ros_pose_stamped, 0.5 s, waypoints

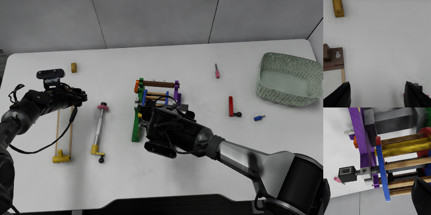R 322 -8 173, 50 -8 -86, 30 95 9, 81. L 433 290 105, 57 -17 -80, -10 -99 14, 51. Camera 14 11 861, 43 0 -90, -4 -100 -2
right_pose: {position: {x: 0.3215, y: -0.0084, z: 0.1730}, orientation: {x: 0.158, y: 0.951, z: 0.002, w: 0.264}}
right_gripper: {position: 0.0805}
left_pose: {position: {x: 0.4331, y: 0.2896, z: 0.1048}, orientation: {x: 0.949, y: -0.025, z: 0.304, w: 0.081}}
left_gripper: {position: 0.0507}

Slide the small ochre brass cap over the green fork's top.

right_pose: {position: {x: 0.2735, y: -0.0427, z: 0.1700}, orientation: {x: 0.329, y: 0.935, z: 0.117, w: 0.065}}
right_gripper: {position: 0.1000}
left_pose: {position: {x: 0.5121, y: 0.3326, z: 0.0708}, orientation: {x: 0.885, y: 0.055, z: 0.461, w: -0.036}}
left_gripper: {position: 0.0496}
